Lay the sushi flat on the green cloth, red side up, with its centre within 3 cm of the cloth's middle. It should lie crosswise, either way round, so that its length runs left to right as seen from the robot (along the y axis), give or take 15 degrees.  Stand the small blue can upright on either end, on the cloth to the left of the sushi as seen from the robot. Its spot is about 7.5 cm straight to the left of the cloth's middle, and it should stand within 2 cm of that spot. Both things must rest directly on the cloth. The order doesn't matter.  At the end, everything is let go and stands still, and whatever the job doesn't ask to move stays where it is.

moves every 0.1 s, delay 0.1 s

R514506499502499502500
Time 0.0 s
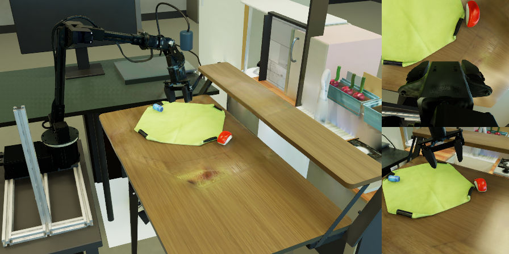C529 R492625513520596480422528556052

R526513498504497504500
R534516495505498505500
R534521493504499507500
R535521494504499506500
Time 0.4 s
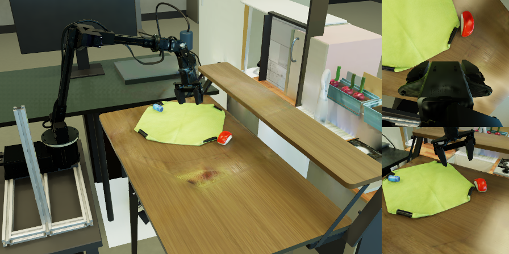C529 R502627513518597486418523552052

R523517494503500505500
R522518494503500506500
R527520495504499506500
R530523495505499506500
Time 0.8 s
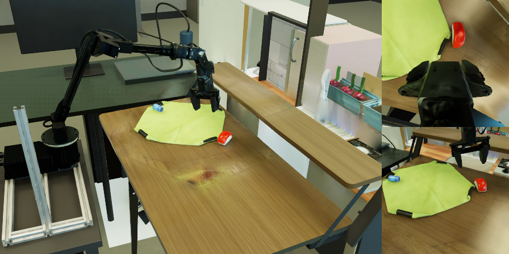C529 R513632512513599491415516550052

R520521495503499506500
R515519495502500504500
R513518498503499504500
R512517499503499504500
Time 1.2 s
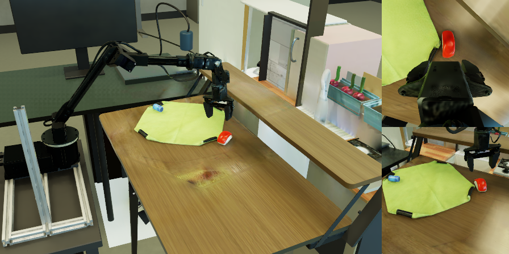C529 R523638511508600496413509549052

R509516497502500504500
R507513497502500503500
R504509499
R502509500
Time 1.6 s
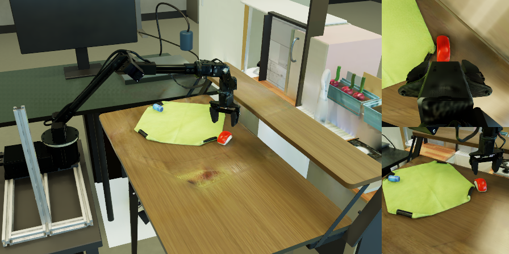C529 R526642510506600498413506548052

R501510499501500503500
R500510499501499503500
R501511499502499503500
R501511499
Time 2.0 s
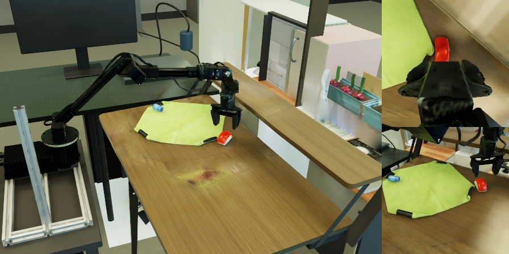C529 R527644510504600498412505547052

R500508499
R499505499
R499503500
R499503500
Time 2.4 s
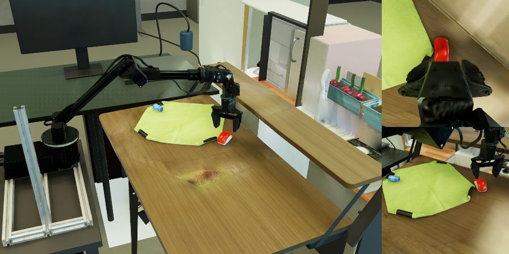C529 R527646510503600499412503547052

R500502500
R500502500
R500502500
hold
hold
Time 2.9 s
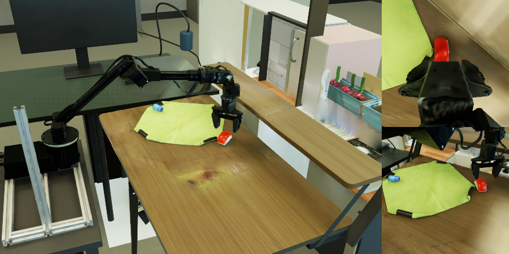C529 R527646510503600500412503547052

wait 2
R499508500
R498514499
R498515499
R499513499
R500509500
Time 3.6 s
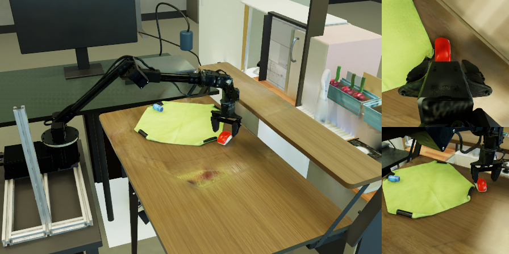C529 R526650510502600499412502547052

R500508500
R500509500
R500509500
R500509500
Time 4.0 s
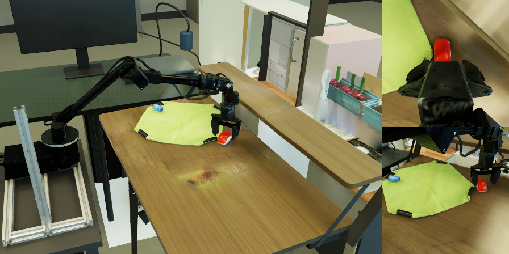C529 R526653510502600499412502547052

R500509500
R500506500
R500503500
hold
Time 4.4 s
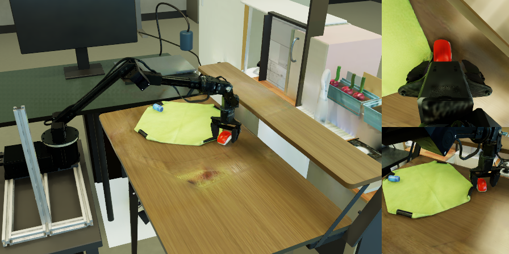C529 R526655510502600499412502547052

hold
hold
hold
hold
hold
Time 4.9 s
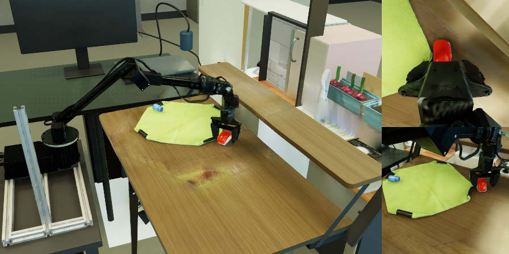C529 R526655510502600499412502547052

hold
hold
R500500500500500500460
R500500500500500500460
R500500500500500500461
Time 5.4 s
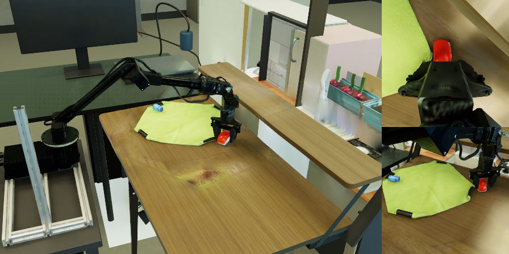C529 R526655510502600499412502547034

R500500500500500500473
R500500500500500500473
R500500500500500500473
R500487500
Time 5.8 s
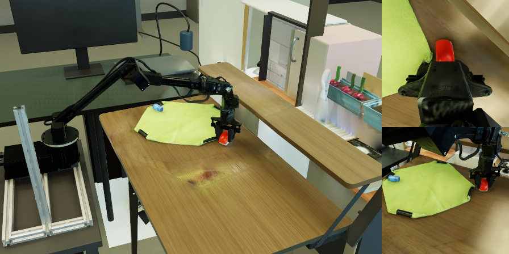C529 R526655510502600500412502547028

R500474500500501500490
R499471502500509499490
R498475505500517499490
R495478508500520499490
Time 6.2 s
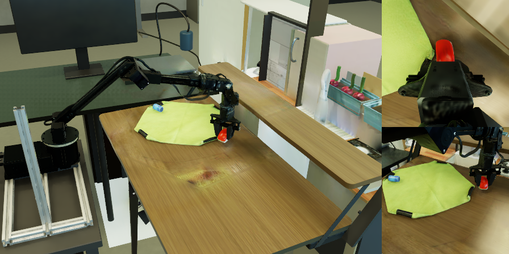C529 R525651509500600499418501557028

R492482511500520499490
R489483513500519499490
R486487517500518500490
R486489519500518499490
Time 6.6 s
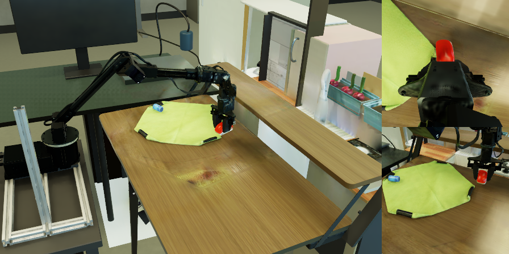C529 R523646511500600499437501578028

R487490519500518499490
R487491518500517499490
R487493518500518498490
R487494518500518498490
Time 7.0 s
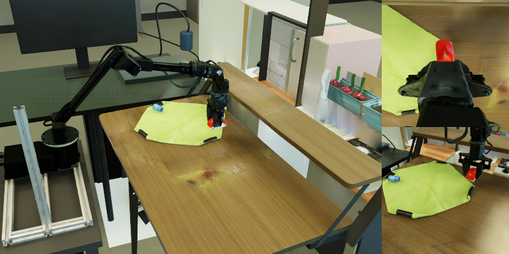C529 R516645516499600499465501594028

R486494519500517499490
R486494519500518499490
R486495518500518498490
R486495518500518498490
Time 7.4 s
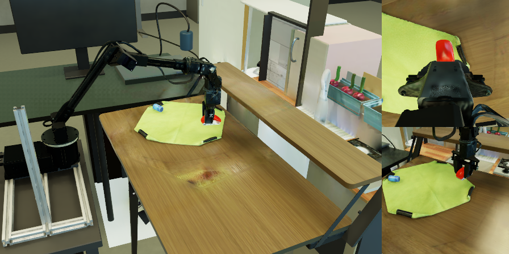C529 R512645521499600499489501599028

R486495518500518499490
R487495518500517499490
R486495519500517499490
R486495518500518499490
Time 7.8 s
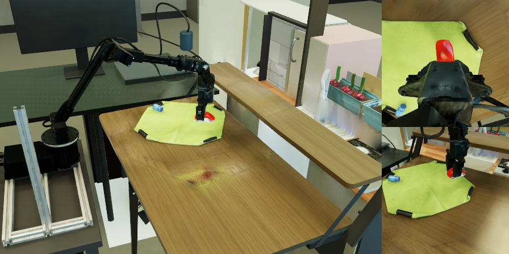C529 R507645526498600499517502599028

R486495518500518498490
R486496518500518498490
R485496518500517499490
R485497518500517499490
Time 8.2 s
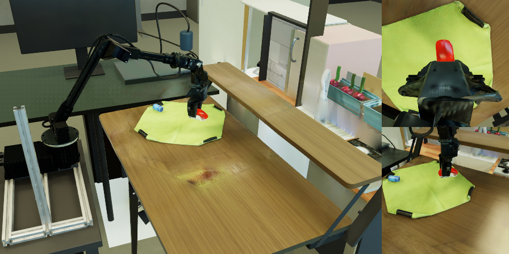C529 R502645532498600499545502590028

R486498518500518498490
R486498518501518498490
R486500518500517499490
R486501517500518499490
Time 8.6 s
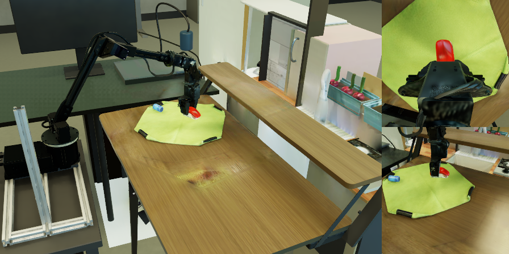C529 R496646538498600499570502571028

R487503516500518499490
R487507515500517499490
R488508514500517499490
R490511511500516500490
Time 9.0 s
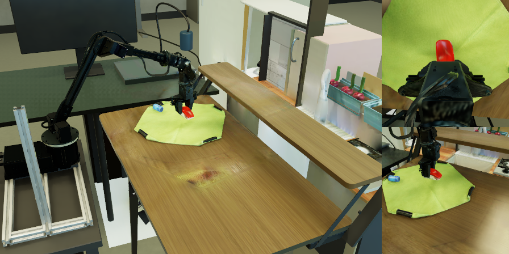C529 R492648542499600499586501552028

R494510508500513499490
R496509506500510499490
R496506505500506500490
R496506504
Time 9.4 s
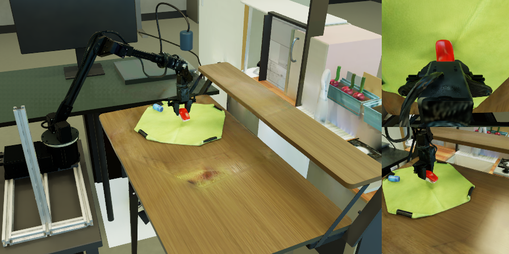C529 R491651544500600500594500535028

R498506503
R498507503
R498507503
R497507503
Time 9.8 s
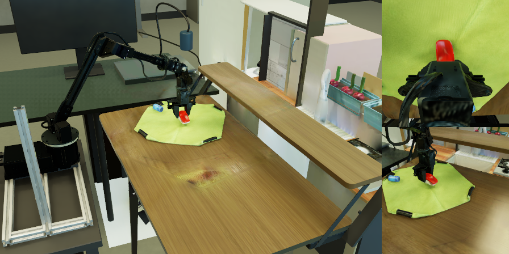C529 R491653544500600500594500535028

R497504503
R498501503
R499499503
R498499503
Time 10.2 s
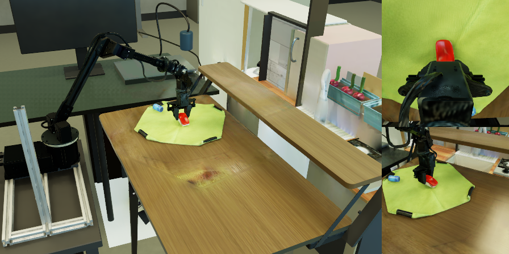C529 R491655544500600500594500535028

R498499503
R499499503
R499499503
R499499502
hold
